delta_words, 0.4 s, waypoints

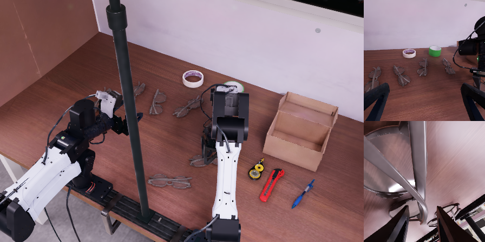R 82 993 780, -32 86 -40, 12 -38 -92, 37. L -173 834 864, 69 14 71, 72 -7 -69, 94. Camera 1021, 0 72 70, 100 0 0

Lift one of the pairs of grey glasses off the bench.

R up 1 away 1 tipaway 0 close 37 L right 0
